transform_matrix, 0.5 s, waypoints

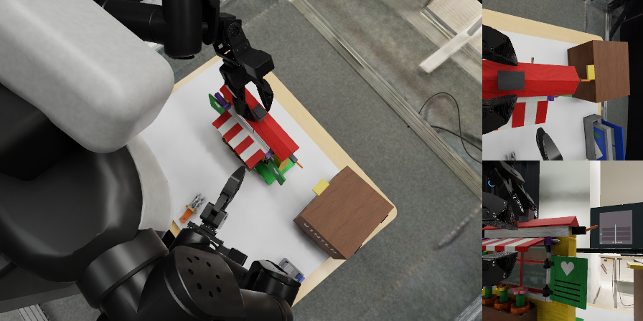R 252 -69 189, 94 35 3, 3 0 -100, 29. L 372 9 260, -1 -58 -81, -100 -1 2, 41. Camera 117 -236 1142, 15 19 -97, 78 -62 0
right matrix: 0.350 0.033 0.936 0.252 -0.937 -0.004 0.350 -0.069 0.015 -0.999 0.029 0.189; gripper: 0.029
left matrix: 0.021 -1.000 -0.011 0.372 -0.814 -0.011 -0.581 0.009 0.581 0.021 -0.814 0.260; gripper: 0.041

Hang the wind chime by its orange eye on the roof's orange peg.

right matrix: 0.316 -0.031 0.948 0.247 -0.946 0.064 0.317 -0.065 -0.071 -0.997 -0.009 0.186; gripper: 0.030
left matrix: 0.028 -1.000 -0.015 0.371 -0.815 -0.014 -0.579 0.021 0.578 0.028 -0.815 0.274; gripper: 0.042
